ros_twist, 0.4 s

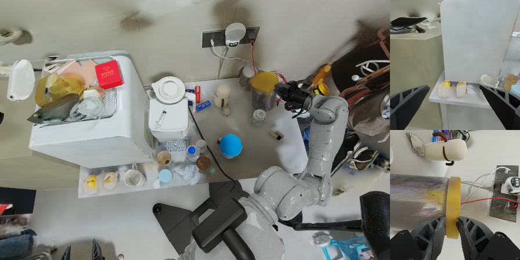R 301 -602 230, 90 5 -43, 42 8 90, 19. L 252 407 258, 89 -37 -25, -38 -92 -1, 79. Camera 124 19 1033, 28 -21 -94, -61 -79 0

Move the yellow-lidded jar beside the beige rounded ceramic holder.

right_twist: {linear: {x: -0.016, y: 0.014, z: -0.090}, angular: {x: 0.03, y: -0.34, z: -0.13}}
right_gripper: {position: 0.000}
left_twist: {linear: {x: 0.000, y: 0.000, z: 0.000}, angular: {x: 0.00, y: 0.00, z: 0.00}}
left_gripper: {position: 0.079}
